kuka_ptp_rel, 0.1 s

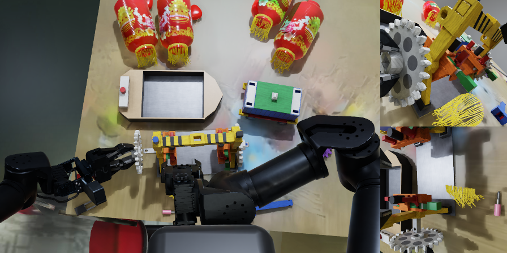R joints -66 -20 111 -126 63 22 89, 291 42 203, 47 5 -88, -4 100 4, 55. L joints -32 60 -87 -75 -12 -40 15, 341 190 81, 41 -84 -36, -71 -4 -71, 30. Camera 155 20 1162, 24 0 -97, 0 -100 0

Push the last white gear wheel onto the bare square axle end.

R: PTP_REL {A1 0.34, A2 0.88, A3 0.60, A4 0.89, A5 0.84, A6 0.23, A7 0.19}
R: GRIP(56.2)
L: GRIP(0.0)
